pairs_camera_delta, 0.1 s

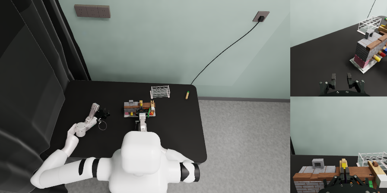R -29 83 1296, -6 -85 53, 100 -4 4, 3. L -297 111 1302, 47 -42 78, 85 46 -26, 28. Camera 1309, 3 -53 -85

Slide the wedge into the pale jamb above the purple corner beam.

R: position x=-1 y=-3 z=+1 rotation rx=+0.1 ry=-0.3 rz=+0.1 | L: position x=+0 y=+0 z=+0 grip=+1
